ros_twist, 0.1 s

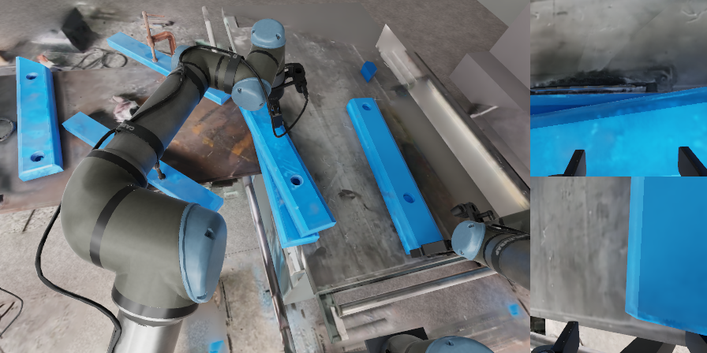R 251 -513 42, 14 49 -86, 2 -87 -50, 87. L 720 -178 145, 13 -20 -97, -99 -5 -12, 77. Camera 94 30 799, 52 -18 -84, -19 -98 9

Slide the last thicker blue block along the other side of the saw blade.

right_twist: {linear: {x: 0.090, y: -0.002, z: -0.002}, angular: {x: 0.00, y: 0.00, z: 0.00}}
right_gripper: {position: 0.087}
left_twist: {linear: {x: 0.000, y: 0.000, z: 0.000}, angular: {x: 0.00, y: 0.00, z: 0.00}}
left_gripper: {position: 0.077}
